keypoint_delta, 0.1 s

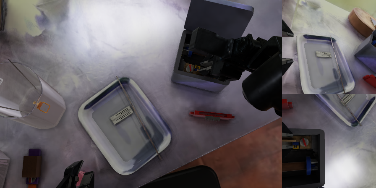R 172 872 242, -35 93 10, 25 -1 97, 14. L -145 878 -21, 21 59 78, 51 61 -60, 38. Camera 1006, 0 98 19, 100 0 0

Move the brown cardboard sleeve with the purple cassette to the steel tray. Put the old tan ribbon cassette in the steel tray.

R500500500500500504498500495 L479497499498504500479506500
